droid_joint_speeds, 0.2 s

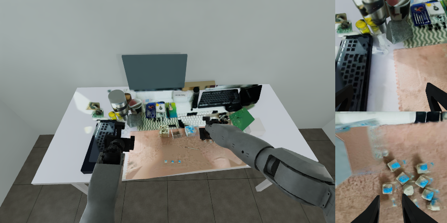R joints -46 -18 76 36 -85 -34 -19, 713 -172 41, 34 2 -94, 4 -100 0, 27. L joints -6 8 1 -98 0 41 0, 593 294 218, 77 10 -63, 0 -99 -15, 89. Torso joints -100. Base. Camera 158 61 943, 64 0 -77, 0 -100 0

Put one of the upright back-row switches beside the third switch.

[-0.02, 0.11, 0.04, -0.26, 0.06, 0.05, 0.16, 0.68, 0.00, 0.00, 0.00, 0.00, 0.00, 0.00, 0.00, 0.01, 0.000, 0.000, 0.000, 0.00]
